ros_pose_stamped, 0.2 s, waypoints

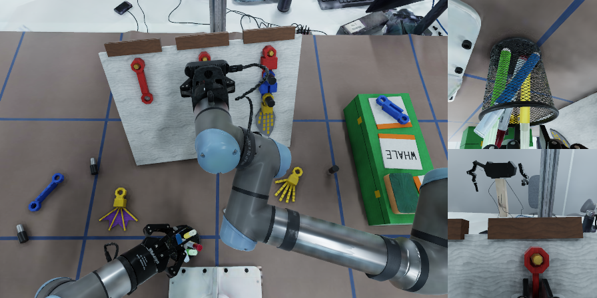R 609 20 253, 88 10 -46, 11 -99 -1, 20. L 213 76 118, 46 -66 -59, 84 54 5, 27. Camera 199 -14 797, 34 -2 -94, -1 -100 2
right_pose: {position: {x: 0.6088, y: 0.0202, z: 0.2534}, orientation: {x: -0.853, y: -0.044, z: -0.519, w: 0.033}}
right_gripper: {position: 0.0200}
left_pose: {position: {x: 0.2125, y: 0.0761, z: 0.1183}, orientation: {x: 0.436, y: 0.778, z: -0.196, w: 0.407}}
left_gripper: {position: 0.0272}

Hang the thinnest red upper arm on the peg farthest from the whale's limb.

right_pose: {position: {x: 0.6122, y: 0.0197, z: 0.2541}, orientation: {x: -0.853, y: -0.044, z: -0.519, w: 0.033}}
right_gripper: {position: 0.0000}
left_pose: {position: {x: 0.2120, y: 0.0767, z: 0.1208}, orientation: {x: 0.436, y: 0.778, z: -0.196, w: 0.407}}
left_gripper: {position: 0.0270}
